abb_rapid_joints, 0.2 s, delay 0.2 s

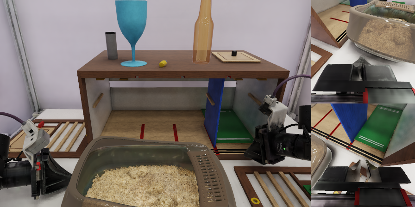R joints -5 95 25 42 -32 -13, 373 -260 49, 80 45 -39, 48 -88 -3, 16. L joints 18 105 22 26 78 55, 278 231 25, 41 -89 -17, -91 -42 0, 0. Camera -145 6 425, 92 2 -40, 2 -100 0
T_ROB_R: MoveAbsJ [-5.3,94.9,25.5,41.5,-32.2,-13.3], vmax, fine, tool0;
T_ROB_R: g_MoveTo 16.0;
T_ROB_L: MoveAbsJ [18.2,104.6,22.3,26.3,77.9,55.0], vmax, fine, tool0;
T_ROB_L: g_MoveTo 0.0;

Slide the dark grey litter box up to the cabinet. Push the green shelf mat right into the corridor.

T_ROB_R: MoveAbsJ [-12.1,80.1,19.1,31.6,-53.1,-23.1], vmax, fine, tool0;
T_ROB_R: g_MoveTo 0.0;
